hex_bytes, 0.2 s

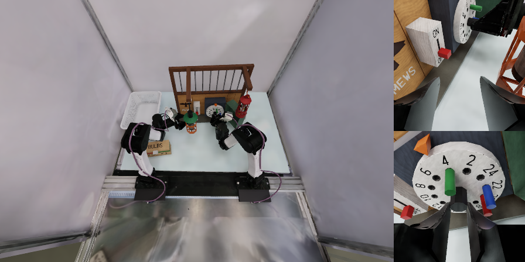R 109 845 616, -2 0 100, 89 46 2, 22. L -93 820 571, 90 -1 44, 44 1 -90, 60. Camera 961, -2 86 50, 100 2 0

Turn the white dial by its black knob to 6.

8047FE8007F87F67F6FFF8008008008008008004A6
